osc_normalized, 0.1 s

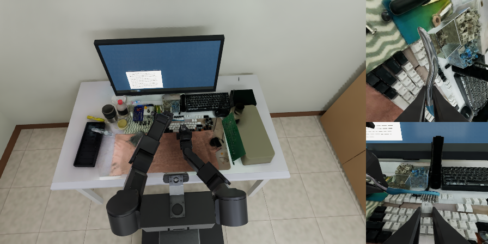R 607 -38 76, 99 9 -13, 9 -100 -1, 16. L 659 52 85, 56 -14 -82, 71 -44 56, 10. Camera -165 -21 1294, 55 -2 -84, -5 -100 -1

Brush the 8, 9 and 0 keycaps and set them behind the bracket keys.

[-0.001, 0.003, 0.002, 0.000, 0.000, 0.000, 0.78, 0.005, 0.025, -0.003, 0.000, 0.000, 0.000, 1.00]
